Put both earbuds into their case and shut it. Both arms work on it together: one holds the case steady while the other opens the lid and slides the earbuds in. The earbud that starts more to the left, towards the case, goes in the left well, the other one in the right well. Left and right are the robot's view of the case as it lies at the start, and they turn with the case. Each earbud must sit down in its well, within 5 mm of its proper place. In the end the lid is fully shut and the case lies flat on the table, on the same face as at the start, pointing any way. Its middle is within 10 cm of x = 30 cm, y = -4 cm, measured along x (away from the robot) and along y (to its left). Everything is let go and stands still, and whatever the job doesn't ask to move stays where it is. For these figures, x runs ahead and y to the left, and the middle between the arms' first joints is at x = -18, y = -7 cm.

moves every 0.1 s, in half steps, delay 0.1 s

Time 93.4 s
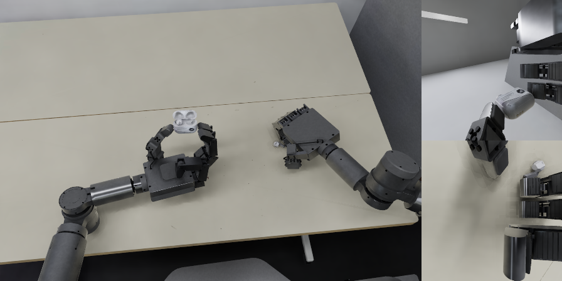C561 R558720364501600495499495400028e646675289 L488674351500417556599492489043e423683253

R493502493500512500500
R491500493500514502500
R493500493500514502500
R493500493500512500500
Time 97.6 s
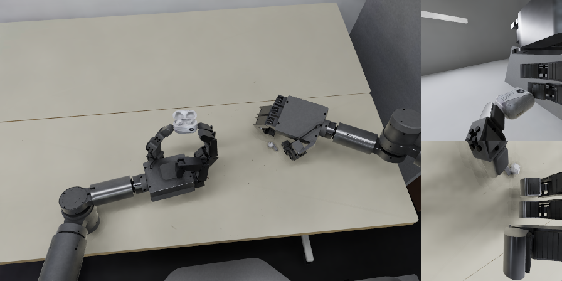C561 R549716372495599511558512419029e647664301 L488674351500417556599492489043e423683253

R498518502
R498514500
R498508500
R498506500
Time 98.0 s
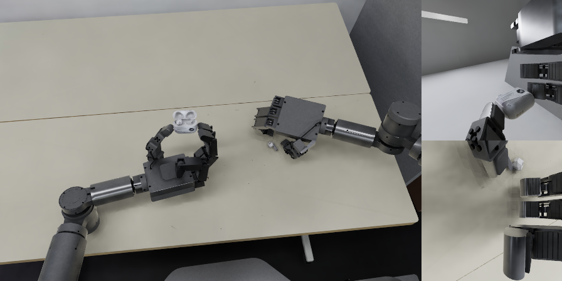C561 R548718374493599511565513426029e643664304 L488674351500417556599492489043e423683253

R500506500
R500506500
R500504500
R500504498
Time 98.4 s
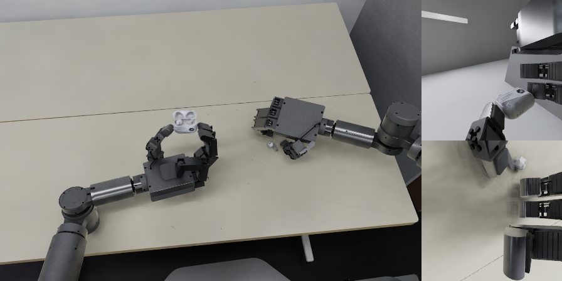C561 R548719374493599511565513426029e642665303 L488674351500417556599492489043e423683253

R495502493
R492502489
R495502493
R493500495500506500500
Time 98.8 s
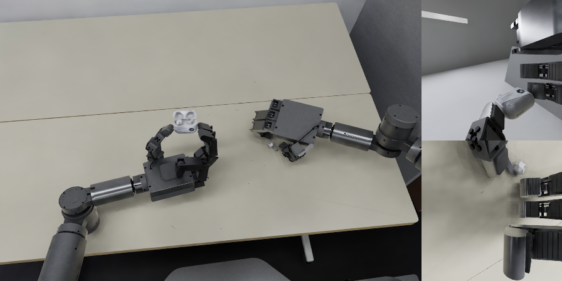C561 R547720372493599511566513426029e642666303 L488674351500417556599492489043e423683253

R491500493500510500500
R493502493500510500500
R493502495500508500500
R493502495500508500500
